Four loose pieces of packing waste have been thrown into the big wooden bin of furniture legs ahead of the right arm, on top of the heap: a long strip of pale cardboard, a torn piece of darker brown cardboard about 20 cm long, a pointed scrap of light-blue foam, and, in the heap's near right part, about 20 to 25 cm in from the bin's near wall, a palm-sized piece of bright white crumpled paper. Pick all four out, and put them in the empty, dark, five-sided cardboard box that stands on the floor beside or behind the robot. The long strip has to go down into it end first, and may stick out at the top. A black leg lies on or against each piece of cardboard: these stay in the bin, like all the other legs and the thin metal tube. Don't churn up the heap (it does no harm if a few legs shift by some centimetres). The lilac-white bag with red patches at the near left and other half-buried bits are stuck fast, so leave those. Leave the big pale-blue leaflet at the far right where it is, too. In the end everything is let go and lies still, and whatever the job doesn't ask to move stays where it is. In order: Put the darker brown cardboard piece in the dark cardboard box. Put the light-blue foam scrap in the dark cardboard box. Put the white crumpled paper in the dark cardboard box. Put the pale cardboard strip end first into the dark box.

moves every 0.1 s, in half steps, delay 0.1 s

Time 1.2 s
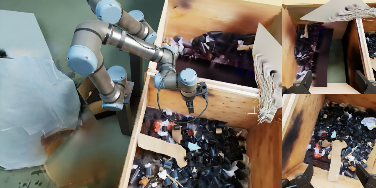C563 R570790377521598498510496401088 L590723528546588489476500403087

R530658483500474516500
R528658483500474515500
R527658485501476513500
R525658484501476513500
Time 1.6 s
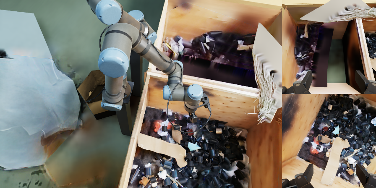C563 R576818374511599501527498404088 L590723528546588489476500403087

R527656485499476510500
R525658484500474508500
R523658484500474508500
R521660483500474508500
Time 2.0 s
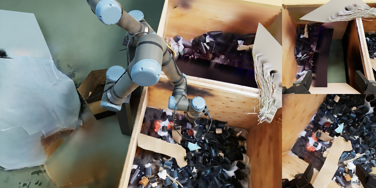C563 R580847372505600502542500409088 L590723528546588489476500403087

R521658483498476506500
R519660484499476504500
R519660484499476504500
R516658486498474501500
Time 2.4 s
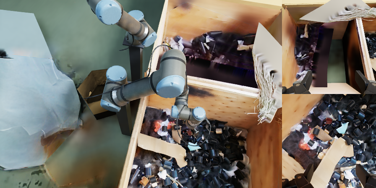C563 R584876369501600502555501417088 L590723528546588489476500403087

R516654486498476501500
R513636489498478499500
R513620491498482499500
R507586491498486499500
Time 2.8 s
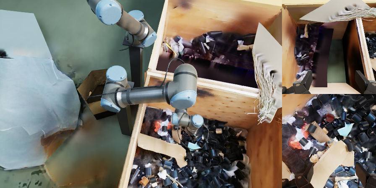C563 R587902367500600501567501426088 L590723528546588489476500403087

R504566493498490499500
R503532497
R501516498
hold
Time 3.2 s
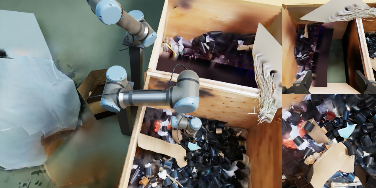C563 R587913366500600500571500430088 L590723528546588489476500403087

hold
R498522508500492500500
R496544515501482502500
R491582531501468502500
R490602537501458502500
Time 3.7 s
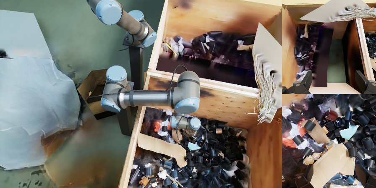C563 R587918367500600500576500435088 L590723528546588489476500403087

R485622546502452501500
R484626543500448500500
R483620539500452500500
R483608533500456500500
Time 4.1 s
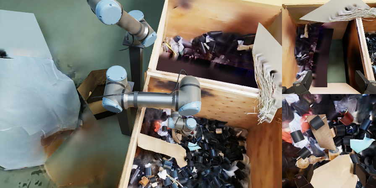C563 R584939375499600500592501460088 L590723528546588489476500403087

R484588520500466500500
R486576515501470498500
R488556507500478500500
R490544506500482500500
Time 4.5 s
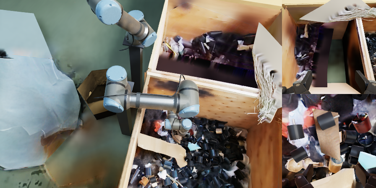C563 R582954378499600500598501479088 L590723528546588489476500403087

R495522503500490500500
R498510501
hold
hold
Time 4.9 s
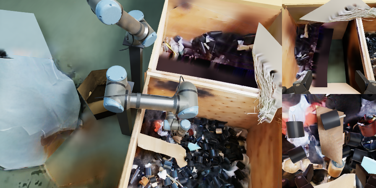C563 R581959379500600500599500487088 L590723528546588489476500403087

hold
R498526506504502499500
R497550510509502496500
R497574512516504496500
R496578513518504495500
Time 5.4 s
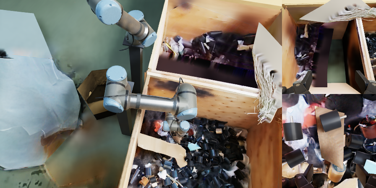C563 R581963380500600503599500486088 L590723528546588489476500403087

R499578512516504496500
R499574512513502497500
R500562508506502500500
R500554508
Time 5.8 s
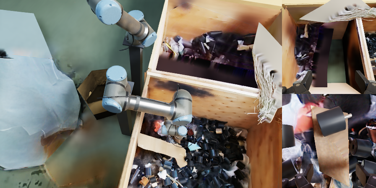C563 R580978382503599513599499484088 L590723528546588489476500403087

R500536506
R501528504
R499512502500500500460
R500506500500500500460
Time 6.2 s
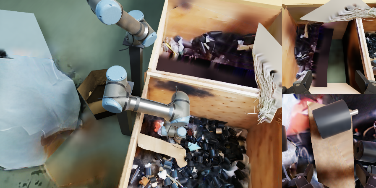C563 R580985383503599514599499484087 L590723528546588489476500403087

R500500500500500500460
R500500500500500500460
R500500500500500500460
R500500500500500500460
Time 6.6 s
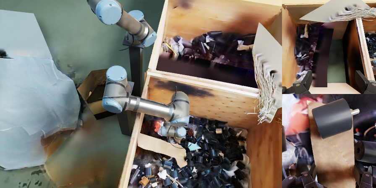C563 R580985383503599514599499484074 L590723528546588489476500403087

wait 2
R500488500492500500490
R500478500484500498490
R500462500474500495490
R505456497471500494490
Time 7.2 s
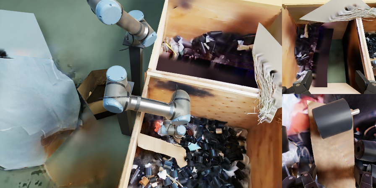C563 R580983383504600507599497484074 L590723528546588489476500403087

R502450492466500495490
R503450488466500495490
R500454484471500494490
R502458480472500494490
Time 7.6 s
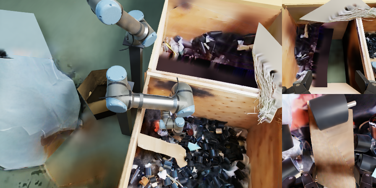C563 R580975382507599487598491485074 L590723528546588489476500403087

R502466480476500495490
R502470484480498497490
R502476486488500497490
R501478488492500498490
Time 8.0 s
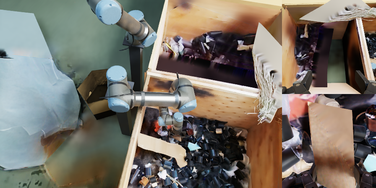C563 R579970378509596474598487487074 L590723528546588489476500403087

R502468494502506499490
R502456499508510500490
R501430502516516502490
R498412501520520503490
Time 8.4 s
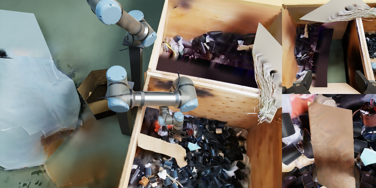C563 R579963377509596474598487483074 L590723528546588489476500403087

R488394499522524504490
R483388495521526506490
R480400490515524506490
R481414486513520506490
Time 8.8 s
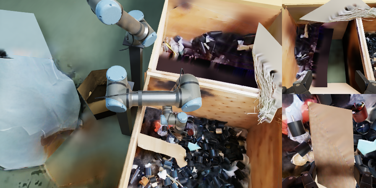C563 R577945377502599486594493468074 L590723528546588489476500403087

R483440487508514502490
R486452490506510502490
R495476496
R499488498
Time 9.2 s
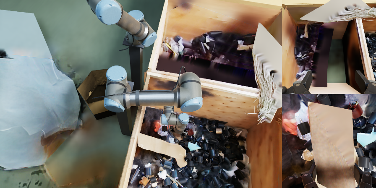C563 R573934375499600491591497459074 L590723528546588489476500403087

hold
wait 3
R493474496504506501490
R484448489508512502490
R467408478511520505490
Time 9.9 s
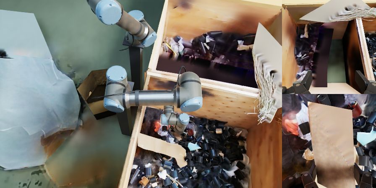C563 R573933374499600491591497458074 L590723528546588489476500403087

R457386469513526506490
R444366462512530508490
R440364461513530506490
R437364459511530505490
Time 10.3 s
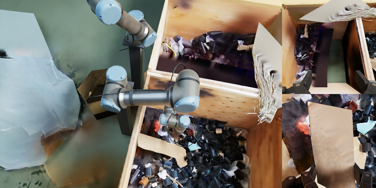C563 R566913369495600499583504445074 L590723528546588489476500403087

R435364459512530503490
R433364458512530503490
R430364460512530503490
R430366460510532501490
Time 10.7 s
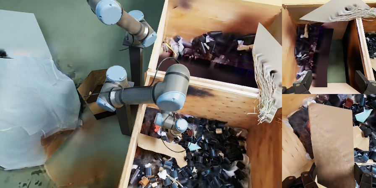C563 R552886361493599509570512430074 L590723528546588489476500403087

R428366461508532500490
R425368463507532498490
R423368462507532498490
R421370463507534496490
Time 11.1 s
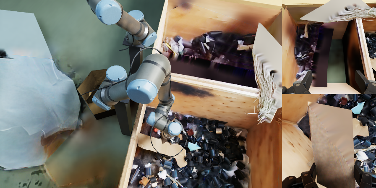C563 R539861354495599516555516418074 L590723528546588489476500403087

R420370465507536496490
R415372470508538494490
R412374471508538492490
R401382475508540492490
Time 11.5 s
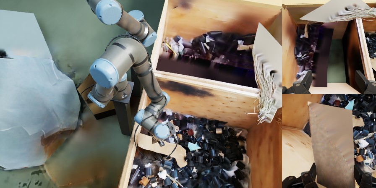C563 R524838348502598521535519408074 L590723528546588489476500403087

R394390477508542492490
R378408485509548490490
R368424490511550489490
R356452501515554490490
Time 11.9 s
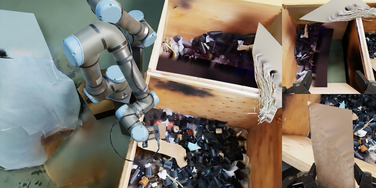C563 R504819344514596524510523403074 L590723528546588489476500403087

R353470507517554490490
R348490516517558490490
R348500524515558490490
R351512542515560492490
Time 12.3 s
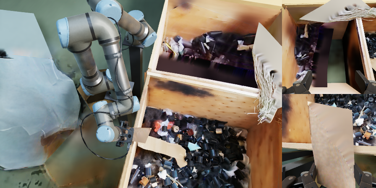C563 R477814346529592526478533408074 L590723528546588489476500403087

R357518551513558491490
R369534569514558496490
R376546580513558499490
R391560594513556504490
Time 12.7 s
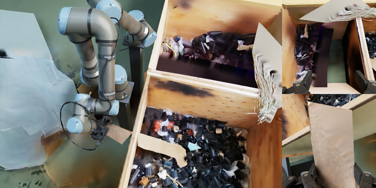C563 R452818355542589520448541425074 L590723528546588489476500403087

R395564600513556506490
R406568607515554506490
R411566610514556508490
R420566617515554506490
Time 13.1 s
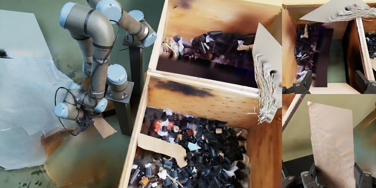C563 R433829373545589512425544451074 L590723528546588489476500403087

R425566620513554506490
R437566628513554504490
R446564632512556503490
R461564639512556501490
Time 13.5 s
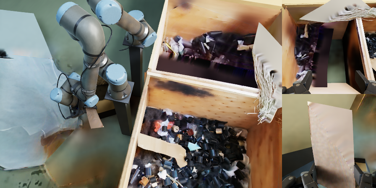C563 R421839392544590505413544479074 L590723528546588489476500403087

R470566639513556499490
R484570641513554497490
R490574639513554497490
R495578636511552499490
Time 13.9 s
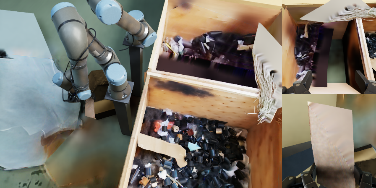C563 R415853421544590495412544519074 L590723528546588489476500403087

R498582632511552499490
R501586631510552501490
R503588630512552501490
R506592628512552503490
